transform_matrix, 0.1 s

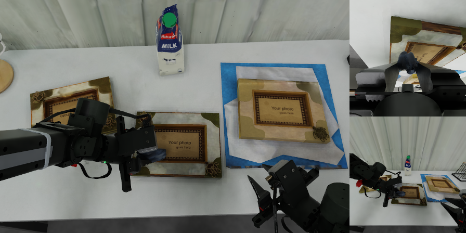R 313 -175 89, 70 53 -47, -61 80 -1, 42. L 358 76 62, 13 -64 -76, 98 20 1, 27. Camera 152 -5 702, 44 3 -90, 3 -100 -2
right matrix: -0.373 -0.606 0.703 0.313 -0.289 0.796 0.532 -0.175 -0.882 -0.005 -0.472 0.089; gripper: 0.042
left matrix: -0.145 0.981 0.132 0.358 0.747 0.196 -0.635 0.076 -0.649 0.007 -0.761 0.062; gripper: 0.027

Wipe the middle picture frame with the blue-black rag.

right matrix: -0.373 -0.605 0.703 0.313 -0.289 0.796 0.532 -0.175 -0.882 -0.004 -0.472 0.089
left matrix: -0.176 0.976 0.124 0.376 0.753 0.215 -0.622 0.052 -0.634 -0.016 -0.773 0.060; gripper: 0.000
